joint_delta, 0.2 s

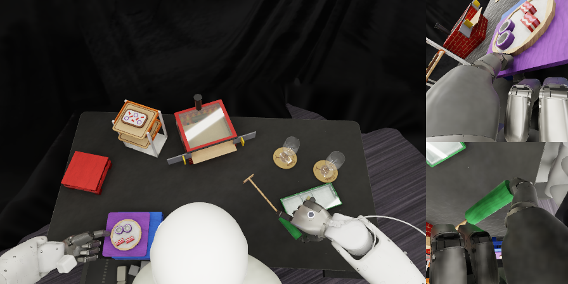R joints 64 -98 4 126 -130 -3 20, 300 -257 145, 12 7 -99, -76 -63 -13, 79, tips -59 -53 202, -60 -148 199, -28 -76 99, -8 -78 93, 10 -84 81. L joints 84 -87 -51 91 11 28 -9, 268 351 68, 30 -95 -7, -2 6 -100, 4, tips -38 93 193, -37 104 193, -19 77 101, 2 79 94, 20 86 84. Camera 63 -15 1165, 46 2 -89, 4 -100 -1

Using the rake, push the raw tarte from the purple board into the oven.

R500500500500500500500457t500500500i500500500r500500500 L508487505507498498481496t500499500i500501500
